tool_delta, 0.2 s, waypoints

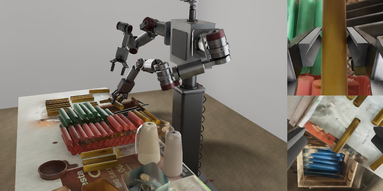R -206 655 2279, -28 95 -12, -85 -19 50, 82. L -181 737 1885, -45 83 32, 83 26 49, 33. Camera 911, 0 34 94, 100 0 0

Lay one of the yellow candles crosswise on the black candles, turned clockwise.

R500500500500500500500 L537539514498506514489
